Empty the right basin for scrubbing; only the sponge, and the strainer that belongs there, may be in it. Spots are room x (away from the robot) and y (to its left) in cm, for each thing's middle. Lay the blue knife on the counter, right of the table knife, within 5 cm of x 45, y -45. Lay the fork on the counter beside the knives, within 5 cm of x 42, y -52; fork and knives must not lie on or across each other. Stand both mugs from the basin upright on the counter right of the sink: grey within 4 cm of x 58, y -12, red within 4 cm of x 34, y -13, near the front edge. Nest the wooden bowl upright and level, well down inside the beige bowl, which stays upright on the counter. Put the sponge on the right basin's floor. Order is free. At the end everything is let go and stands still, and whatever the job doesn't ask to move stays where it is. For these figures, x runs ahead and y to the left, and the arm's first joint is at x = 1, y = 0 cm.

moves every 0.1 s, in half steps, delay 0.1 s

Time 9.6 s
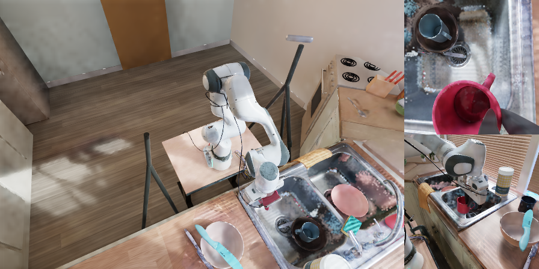C550 R571762361515598510410518460010e526645455

R395468486492502504492
R410470487492502504492
R407470488490502503492
R404472488490502503492
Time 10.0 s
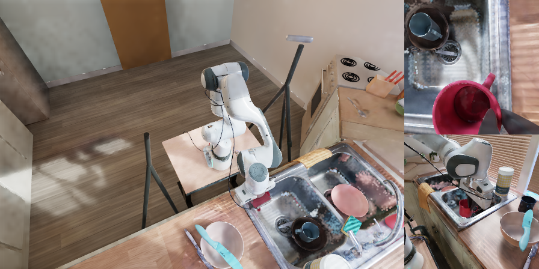C550 R560761359515598511410518460010e524645457

R395474486490500503492
R412476491492502504492
R408478489492502504492
R406480489491502506492
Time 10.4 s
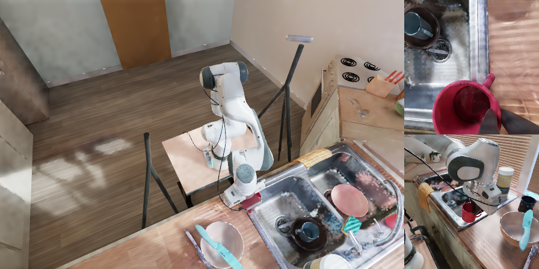C550 R548760357516598510410518460010e523645459

R395480486491500506492
R413478490492502504492
R414488488492502504492
R421496486494502505492
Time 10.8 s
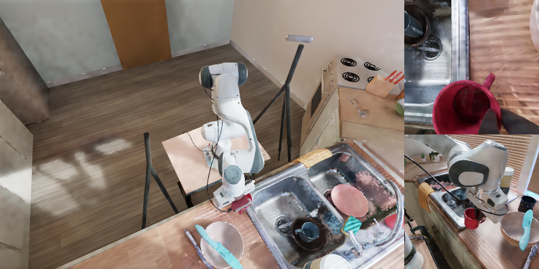C550 R536761356516598509410518460010e522645459

R424502485494500505492
R428506483494500505492
R439506482494502505492
R454512481494502505492
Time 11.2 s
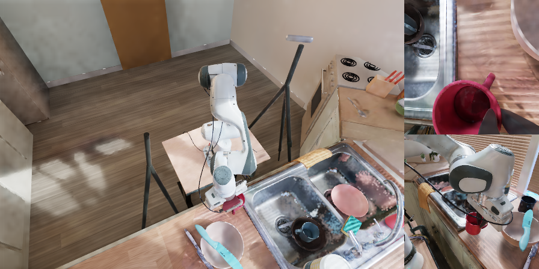C550 R528762356516598509411519459010e522645458

R467514480492502507492
R476516479492500507492
R479516482492500507492
R481516486492500507492
